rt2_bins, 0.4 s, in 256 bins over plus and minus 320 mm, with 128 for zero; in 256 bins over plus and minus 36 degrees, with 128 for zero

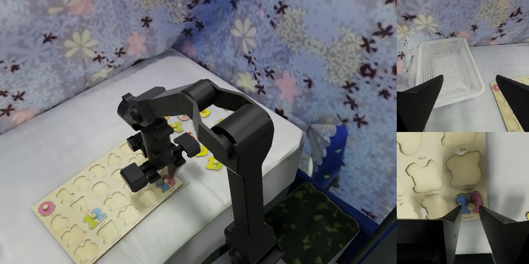R 291 -206 29, -3 -1 -100, 1 -100 1, 27. L 353 231 289, 77 -1 -64, 0 -100 1, 86. Camera -126 -18 698, 55 -38 -74, -60 -80 -3

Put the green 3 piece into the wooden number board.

0 128 128 135 128 128 128 178 128 128 128 128 128 128 0
